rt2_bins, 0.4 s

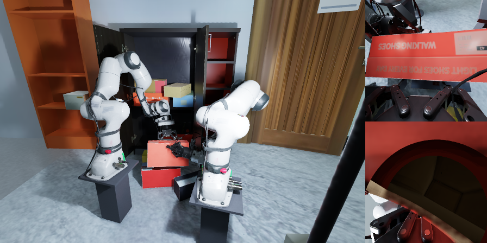R 244 43 373, 3 98 17, 16 16 -97, 0. L 360 85 327, -48 -28 -83, -41 91 -7, 89. Camera -730 -333 921, 91 26 -33, 27 -96 1

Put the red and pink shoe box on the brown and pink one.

0 130 156 118 129 129 122 254 129 154 117 128 127 122 5
